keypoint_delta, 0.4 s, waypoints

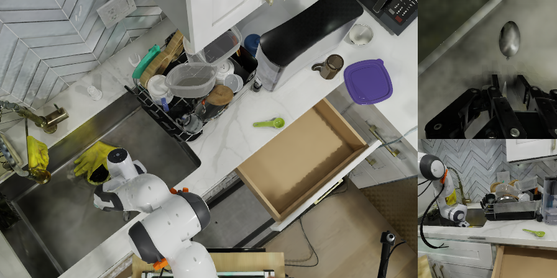R -333 1623 96, -4 92 -38, -100 0 9, 30. Camera 1642, 0 98 21, 100 0 0

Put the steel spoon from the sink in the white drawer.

R500507499497503510506503508
